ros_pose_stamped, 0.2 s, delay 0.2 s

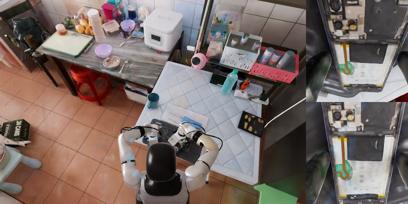R 272 -119 42, -13 11 -99, 77 63 -3, 74. L 301 50 46, 12 7 -99, -13 99 6, 75. Camera -160 27 1158, 55 1 -83, -1 -100 -2
right_pose: {position: {x: 0.2722, y: -0.1190, z: 0.0422}, orientation: {x: -0.428, y: -0.900, z: -0.023, w: 0.082}}
right_gripper: {position: 0.0743}
left_pose: {position: {x: 0.3010, y: 0.0497, z: 0.0459}, orientation: {x: -0.062, y: 0.996, z: 0.032, w: 0.061}}
left_gripper: {position: 0.0745}

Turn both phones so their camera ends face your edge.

right_pose: {position: {x: 0.2872, y: -0.0901, z: 0.0501}, orientation: {x: -0.287, y: -0.955, z: -0.027, w: 0.068}}
right_gripper: {position: 0.0597}
left_pose: {position: {x: 0.3235, y: 0.0497, z: 0.0535}, orientation: {x: 0.092, y: 0.993, z: 0.010, w: 0.079}}
left_gripper: {position: 0.0599}
